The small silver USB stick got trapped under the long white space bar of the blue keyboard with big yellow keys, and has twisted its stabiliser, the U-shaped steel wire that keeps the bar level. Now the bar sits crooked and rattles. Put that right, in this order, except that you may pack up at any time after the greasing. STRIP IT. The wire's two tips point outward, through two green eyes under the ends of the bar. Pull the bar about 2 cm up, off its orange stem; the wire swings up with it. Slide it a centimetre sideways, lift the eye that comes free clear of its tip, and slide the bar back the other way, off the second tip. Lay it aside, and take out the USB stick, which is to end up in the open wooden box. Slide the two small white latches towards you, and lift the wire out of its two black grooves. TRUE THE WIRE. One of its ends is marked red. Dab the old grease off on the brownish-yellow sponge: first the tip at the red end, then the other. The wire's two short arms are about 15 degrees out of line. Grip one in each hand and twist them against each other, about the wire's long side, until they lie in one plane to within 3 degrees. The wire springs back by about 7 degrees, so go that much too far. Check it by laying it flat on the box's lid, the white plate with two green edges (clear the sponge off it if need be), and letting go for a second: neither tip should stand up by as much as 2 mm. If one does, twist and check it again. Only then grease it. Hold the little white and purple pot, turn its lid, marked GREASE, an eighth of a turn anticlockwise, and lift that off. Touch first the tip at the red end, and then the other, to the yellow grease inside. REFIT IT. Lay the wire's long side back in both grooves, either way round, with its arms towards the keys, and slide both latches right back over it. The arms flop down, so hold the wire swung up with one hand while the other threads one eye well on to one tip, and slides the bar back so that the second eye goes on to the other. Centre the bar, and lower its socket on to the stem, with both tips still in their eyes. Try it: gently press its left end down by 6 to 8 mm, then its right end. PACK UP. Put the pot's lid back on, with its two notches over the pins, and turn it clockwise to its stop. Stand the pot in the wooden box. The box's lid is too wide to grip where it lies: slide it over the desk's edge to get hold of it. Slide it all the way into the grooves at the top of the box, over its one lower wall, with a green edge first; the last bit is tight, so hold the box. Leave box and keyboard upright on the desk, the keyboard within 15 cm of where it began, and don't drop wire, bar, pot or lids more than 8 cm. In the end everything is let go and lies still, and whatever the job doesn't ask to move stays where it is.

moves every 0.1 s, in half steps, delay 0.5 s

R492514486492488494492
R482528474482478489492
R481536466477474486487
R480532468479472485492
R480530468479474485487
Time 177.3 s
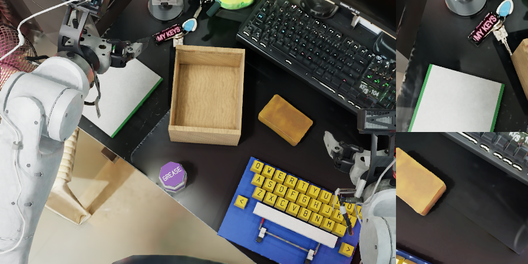C574 R574712312502557582600500497121e571706188 L464704359529556578594501465120e420699241

R480532468479474487491
R480534468479472487487e550480506
R482536468479474485491e557476510
R482534468478472484487
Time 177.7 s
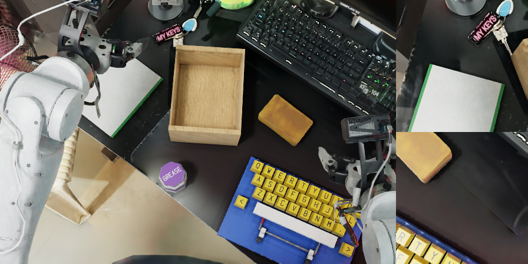C574 R570719306494569572598492516107e577704188 L464704359529556578594501465120e420699241

R480534468479472485491
R483532470479474485487
R483534470479474485491e554470528
R481532470479472487487e560464532
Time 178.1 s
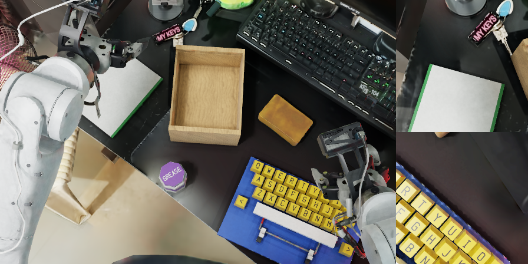C574 R566725300488578561594488533094e583702188 L464704359529556578594501465120e420699241

R486534469479472485491
R483534470479472485487
R481534470479474485491e532476543
R481532470479474485487e550456554
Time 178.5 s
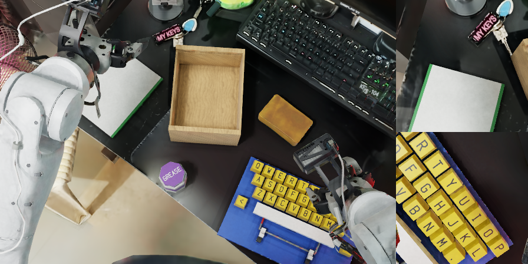C574 R562732293486588545584486552078e590699192 L464704359529556578594501465120e420699241

R487532471478472484491
R488530472481474485487
R491524478486480488491
R493518483489484491494
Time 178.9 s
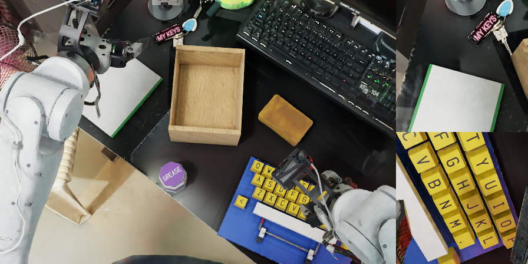C574 R557740285488596526569489572061e599693200 L464704359529556578594501465120e420699241

R498510492492490494500e516472533
R500508494494492495492e513476529
R501508496494492495492
R496510493494492495495
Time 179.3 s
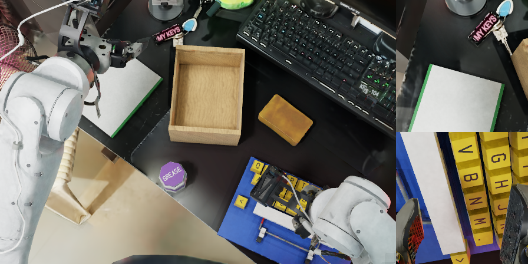C574 R553746279493599511554494584046e605686210 L464704359529556578594501465120e420699241

R494510493494492495500
R493510492494492495500e505480530
R496508493494492495500e505476532
R501506498496492495500
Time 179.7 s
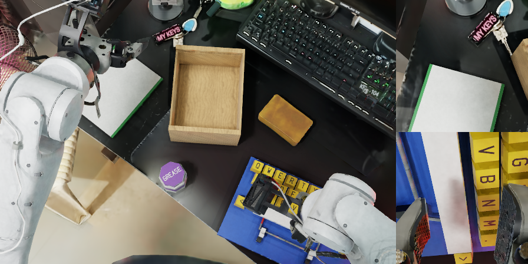C574 R552749277496600505548497587038e607682216 L464704359529556578594501465120e420699241

hold
hold
hold
hold
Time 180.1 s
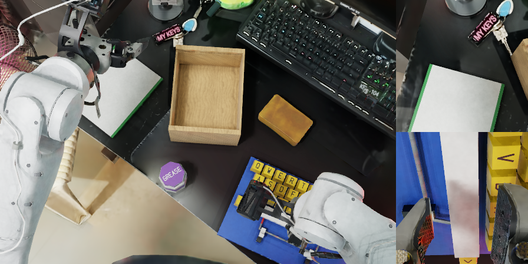C574 R551751274499600501543500590037e607680219 L464704359529556578594501465120e420699241

R502512499496500495500
R505522496495500491500
R503524497495500491500
R504516499496500493500e500484527
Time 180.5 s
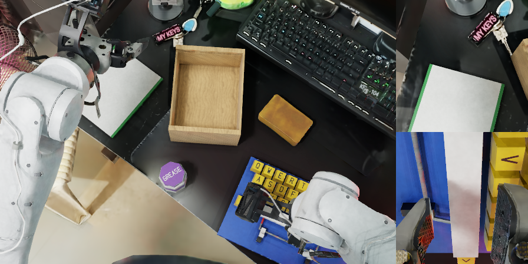C574 R551751274500600500542500591037e607679222 L464704359529556578594501465120e420699241

R502514501e503480524
R501512504
R501514502
R498512501
R499512498e507478517
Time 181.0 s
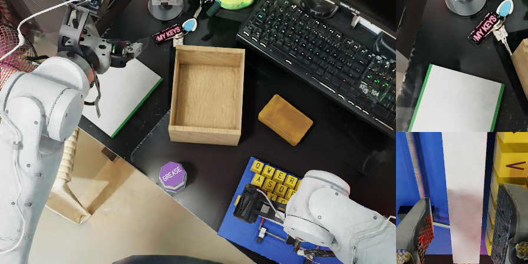C574 R552755273506600496542501591037e606679224 L464704359529556578594501465120e420699241

R499512498e508472520
R507504504501500498476
R503502503502502499476
R500500500501502502484
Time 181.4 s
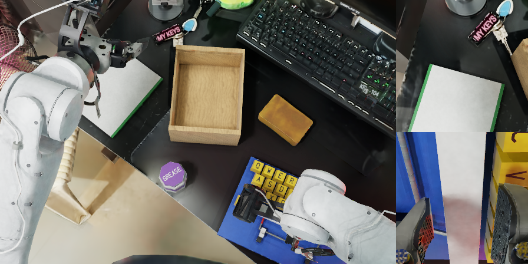C574 R552757274506600497541500591037e606677227 L464704359529556578594501465120e420699241

R500500500500500500490
R500500500500500500490
R500500500500500500490
hold
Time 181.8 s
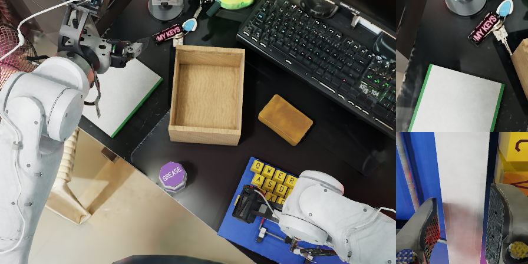C574 R552759274506600497542500591023e607674229 L464704359529556578594501465120e420699241

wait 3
R499496498
R499492498
R499488498
R498488499e507474517
R497486497e508468520
R496484493
R496484493
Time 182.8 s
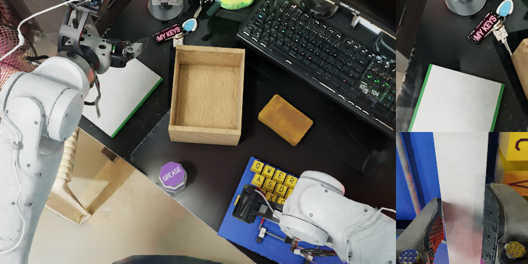C574 R552759274506600497542500591024e607674230 L464704359529556578594501465120e420699241

R498486492
R495492497e503476518
R492496502e497474526
R492496509
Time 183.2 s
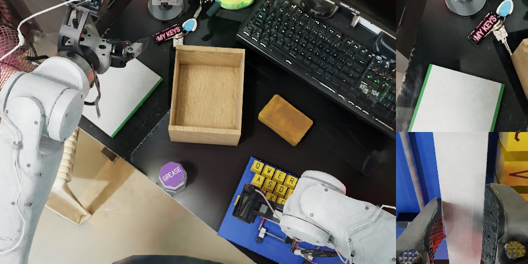C574 R552757273506600497542500591024e608670232 L464704359529556578594501465120e420699241

R490498507
R493496504504500505490
R499492502505500511490e517474493
R502490499506500513490e523470487
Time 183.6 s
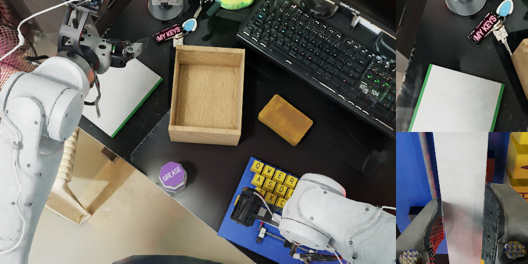C574 R550755272506600496542501591024e609668233 L464704359529556578594501465120e420699241

R506488500505500511490
R513494494504500505490
R520498492
R522498489
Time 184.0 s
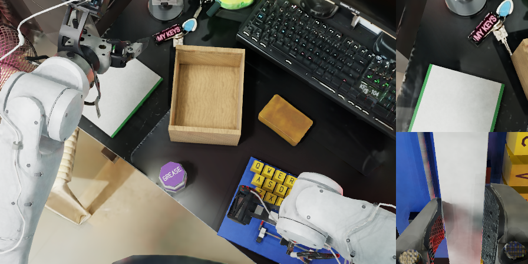C574 R549754273501600498542501591024e609665234 L464704359529556578594501465120e420699241

R522498489
R513468494499498496490
R504440499496498493490
R496452507
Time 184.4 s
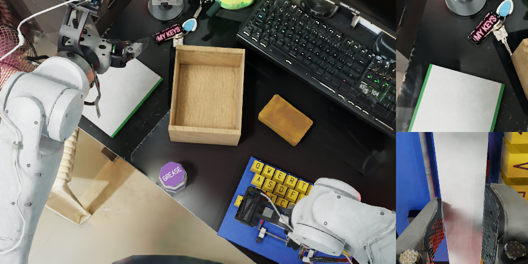C574 R551753272497600501542500591024e613661230 L464704359529556578594501465120e420699241

R496482507e500486508
Re500490506
hold
hold
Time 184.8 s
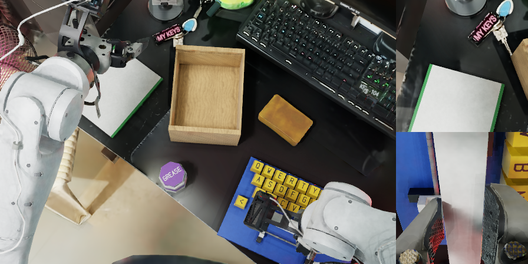C574 R554747270500600498542501591024e615659229 L464704359529556578594501465120e420699241

hold
hold
hold
hold
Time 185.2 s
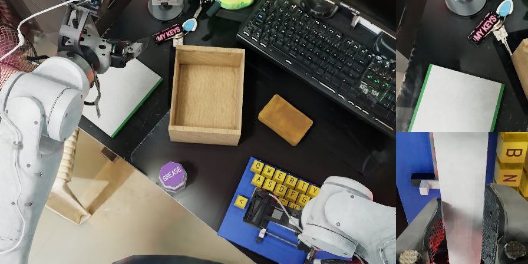C574 R554745271500600499542501591024e615657230 L464704359529556578594501465120e420699241

hold
R520510523
R537520545
R549524558
R533516540
R534514542
R538516551
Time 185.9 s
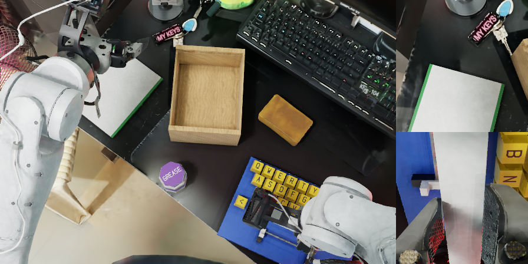C574 R554746272500600499540501591024e615657230 L464704359529556578594501465120e420699241

R543516554
R543516554
R546518557
R543516554
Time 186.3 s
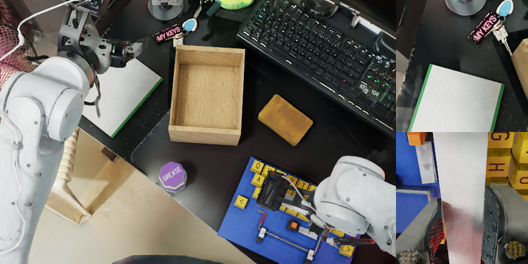C574 R562750281500600499541501591024e614657232 L464704359529556578594501465120e420699241

R537522545
R531526541
R528528531
R524526524
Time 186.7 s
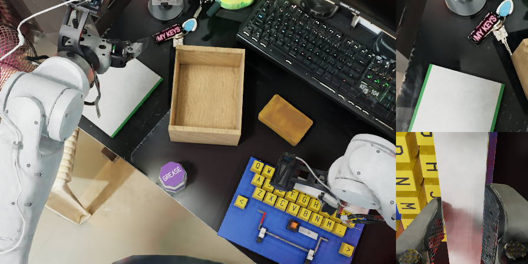C574 R569753290500600499541501591024e613657234 L464704359529556578594501465120e420699241

R517520516
R510520505
R504522499
R503522497
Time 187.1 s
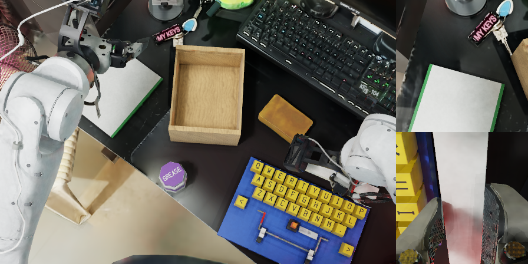C574 R575757299500600500541500591024e610659238 L464704359529556578594501465120e420699241

R503518497
R503518497
R503514497
R503512497
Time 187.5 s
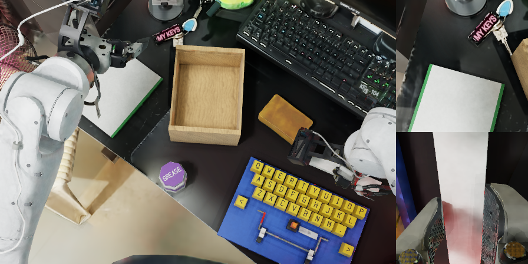C574 R578761302500600500541500591024e608660240 L464704359529556578594501465120e420699241

R503514497
R503510497500502500518
R503506497500502500518
R501502498500500500514
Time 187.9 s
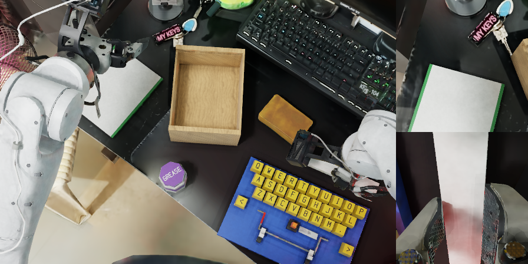C574 R578764302500600500541500591024e606662240 L464704359529556578594501465120e420699241

R503502497
R503502497
R503502497
hold
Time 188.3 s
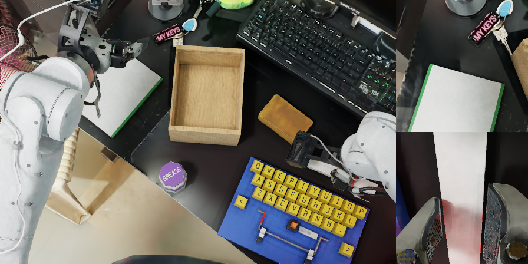C574 R578766302500600500542500591038e606662240 L464704359529556578594501465120e420699241

hold
hold
hold
hold
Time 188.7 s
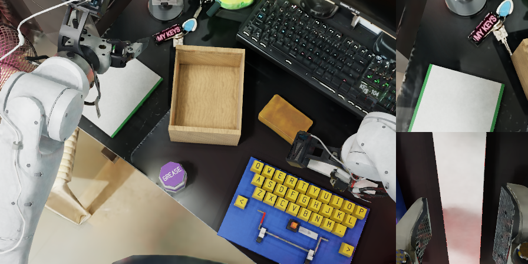C574 R578766302500600500542500591040e607662240 L464704359529556578594501465120e420699241

R495462491
R488424481
R476432468502500499493
R467462453502500499493
R461480439500498500495
R476488461
R477496457501498502493
R473500445500502500493
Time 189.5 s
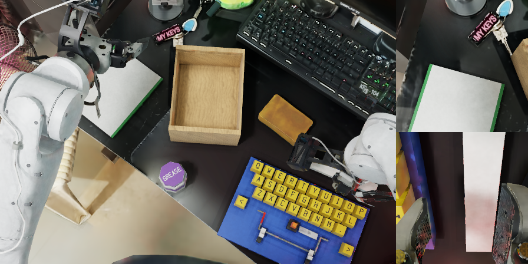C574 R577758298500600499542501591039e610659237 L464704359529556578594501465120e420699241

R464504436498500501495
R475502459
R483506465498498501493
R484508467499500498494
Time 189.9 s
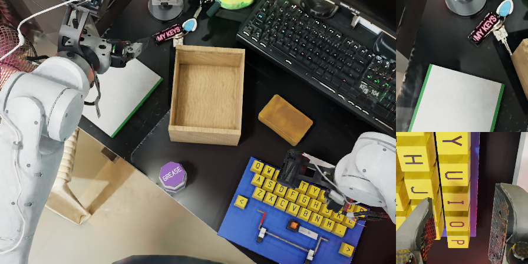C574 R571754289500600500542500591033e614657233 L464704359529556578594501465120e420699241

R481510466
R485506471
R489506478
R492504481
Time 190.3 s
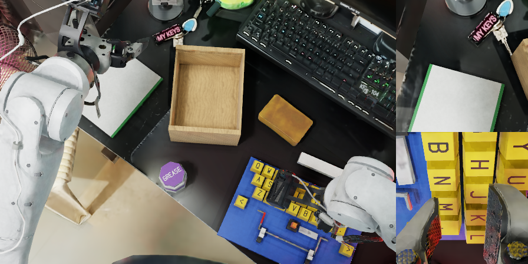C574 R565754280500600500542500591026e615658229 L464704359529556578594501465120e420699241

R493504483
R493504485
R493504485
R493504485
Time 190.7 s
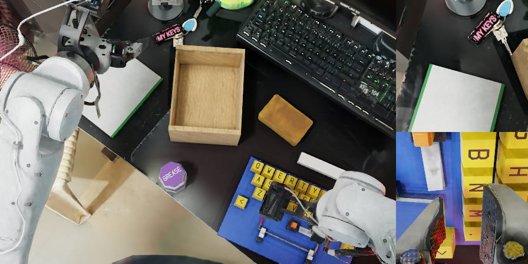C574 R562755274500600500542500591021e616659228 L464704359529556578594501465120e420699241

R497502489
R498502492
hold
hold
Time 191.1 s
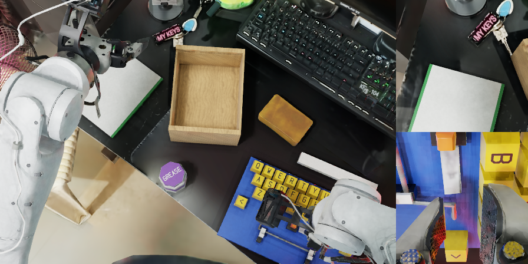C574 R560756272500600500542500591021e616659227 L464704359529556578594501465120e420699241

hold
hold
R499512498
R499524498
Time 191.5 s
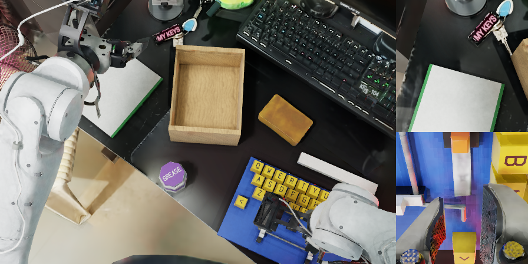C574 R560757270500600500542500591021e616660227 L464704359529556578594501465120e420699241

R501526498
R502518499
R501514502
R501516502
R500516500
R500514500
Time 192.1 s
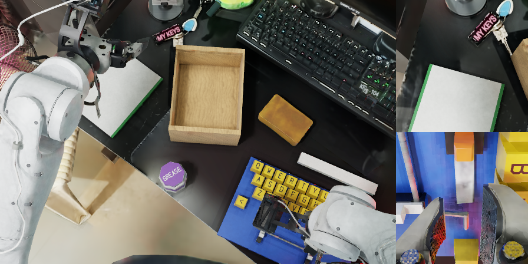C574 R560759270500600500542500591021e615661227 L464704359529556578594501465120e420699241

R501512502
R501512502
R500508500
hold
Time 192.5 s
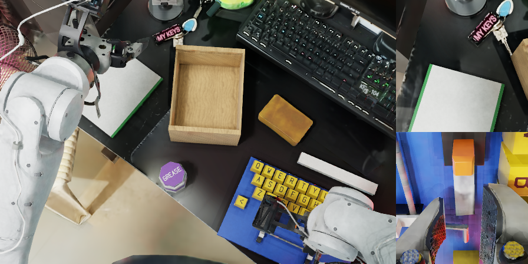C574 R560763270500600500542500591021e614662228 L464704359529556578594501465120e420699241

R501500502500500500486
R501500502500500500486
R501500502500500500492
hold
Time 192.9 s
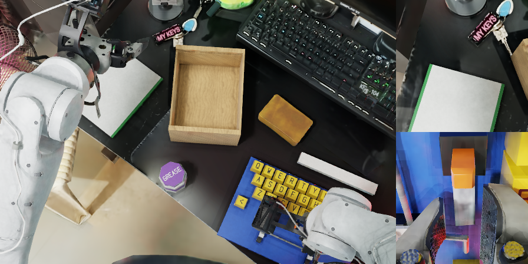C574 R560765270500600500542500591021e614663228 L464704359529556578594501465120e420699241

hold
hold
hold
hold
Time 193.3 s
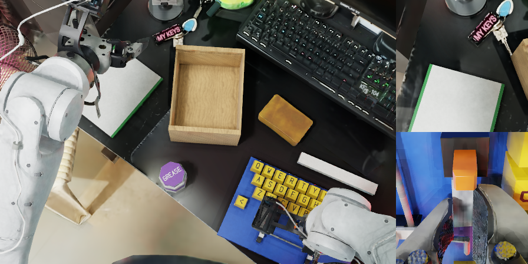C574 R560765270501600500542500591011e614663228 L464704359529556578594501465120e420699241

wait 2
R497472505
R496444507
R474428539509510508490
R458430567517520514490
R448432583522524516490
R442434584520522517490
R447448574517520514490
R456462568514518512490
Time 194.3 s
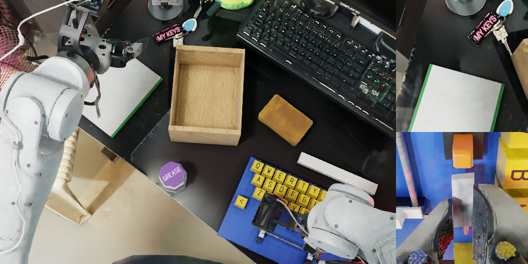C574 R558756272499600501545500590011e614660229 L464704359529556578594501465120e420699241

R462470560512516511490
R476480539508510506490
R474486539508510506490
R466490552511514509490
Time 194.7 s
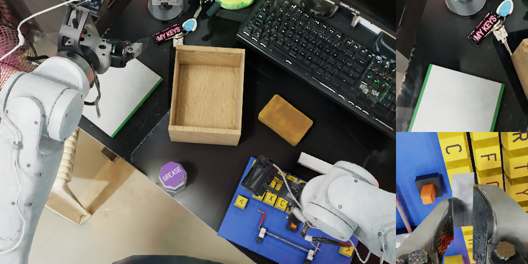C574 R548744289489598515559494580011e613659232 L464704359529556578594501465120e420699241

R458488561514516511490e473526521
R475494535506510507490e483522512
R472498533506510507490
R467502550509514508490
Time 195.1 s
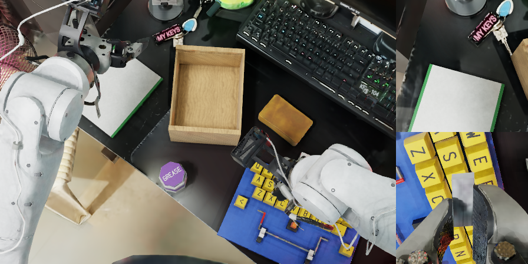C574 R542740298485596523567493574011e610661236 L464704359529556578594501465120e420699241

R455500559512514511490
R472500540506510507490
R472502538506510507490
R466502552509514510490
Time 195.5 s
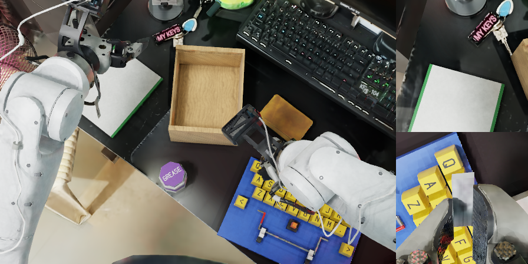C574 R536738307483594530573491568011e606663240 L464704359529556578594501465120e420699241

R457502559512516511490
R472502538506512507490
R472504538506510507490
R466504552509514510490
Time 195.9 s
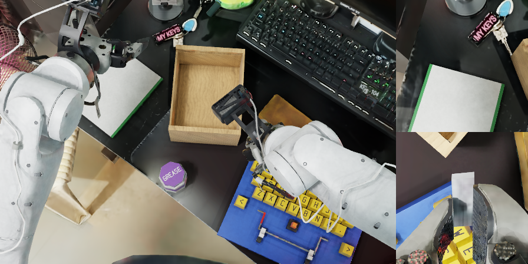C574 R529738317480590538579492561011e601666244 L464704359529556578594501465120e420699241

R457504559511516509490e448532516
R472504538506510507490e462526507
R469508536507510508490
R467508552509516510490
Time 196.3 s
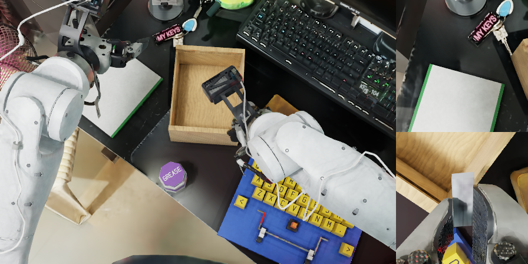C574 R523738327479586546585493553011e594670248 L464704359529556578594501465120e420699241

R460508554509516510490
R472506538506510507490
R478506530506508505490
R480506531506510505490
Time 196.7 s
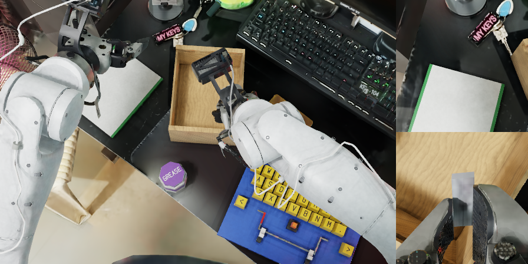C574 R516738337478582553589494545011e586674251 L464704359529556578594501465120e420699241

R479506527504508505490
R484504522504506505490
R487504519504506505490
R489506514503506503490
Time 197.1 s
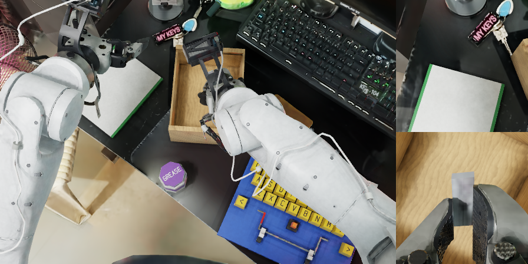C574 R510739347479577560593497537011e577677253 L464704359529556578594501465120e420699241

R490504509
R492504509501504502490
R493502512
R493502511501504504490
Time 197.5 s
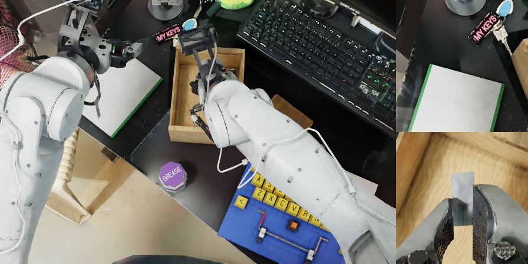C574 R506739353480574564595499532011e571678255 L464704359529556578594501465120e420699241

R493502506
R496502501
hold
hold
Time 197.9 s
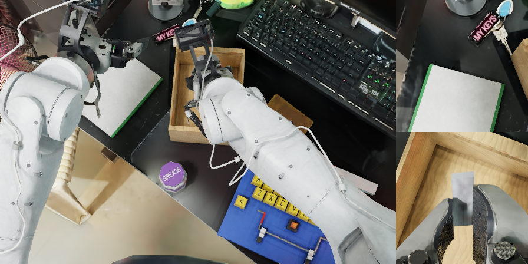C574 R504740355480573566596499529011e568678255 L464704359529556578594501465120e420699241

hold
R500532500
R499562502
R501552498
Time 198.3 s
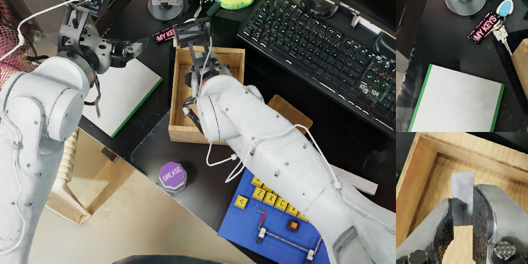C574 R504740356480572567596500528011e565679255 L464704359529556578594501465120e420699241

R501546498
R499544502
R499552498
R501532498
R499526498
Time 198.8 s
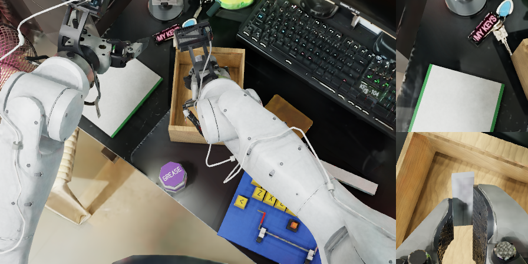C574 R504748357480572566596501528011e562680255 L464704359529556578594501465120e420699241

R500524500
R499526498
R501520498
R501518498
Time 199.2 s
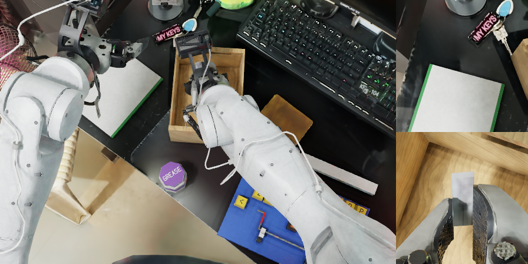C574 R503755357480572566596501528011e558682254 L464704359529556578594501465120e420699241

R499514498
R499514498
R500514500
R500514500
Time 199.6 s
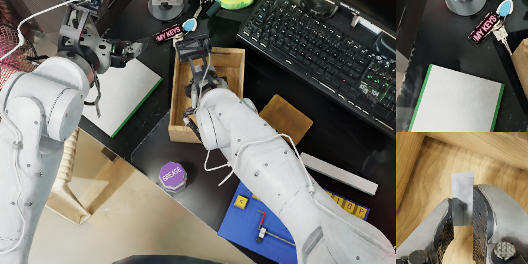C574 R503759357480572566596501528011e554682254 L464704359529556578594501465120e420699241

R499510498501500498514
R499504498501500498512
R499502498500500500510
hold
